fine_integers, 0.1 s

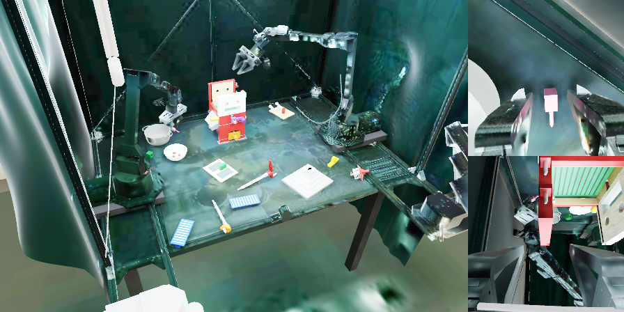R 314 -79 284, 0 71 -71, -100 1 1, 46. L 366 227 15, 13 10 -99, 60 -80 0, 36. Camera -1021 484 936, 73 -30 -62, -38 -93 0
31425,-7923,28366,-17523,17732,7297,4625,36630,22745,1500,-29227,-9644,-2437,3588

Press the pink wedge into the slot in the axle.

31408,-7928,28349,-17548,17731,7299,4608,36643,22759,1502,-29216,-9672,-2445,0
